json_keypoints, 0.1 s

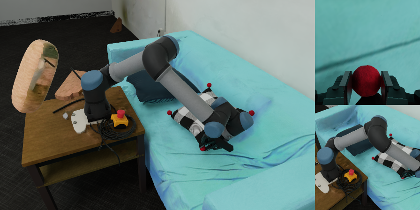R 477 -417 44, -42 40 -82, -75 36 55, 28. Camera -90 -1119 932, 32 75 -58, 92 -39 0
{"arm": {"points": [527.2, -464.5, 142.5, 495.5, -425.8, 30.8, 459.2, -408.4, 57.6]}}

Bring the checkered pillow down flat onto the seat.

{"arm": {"points": [488.1, -462.5, 140.2, 429.9, -418.3, 44.5, 417.0, -410.8, 58.0]}}
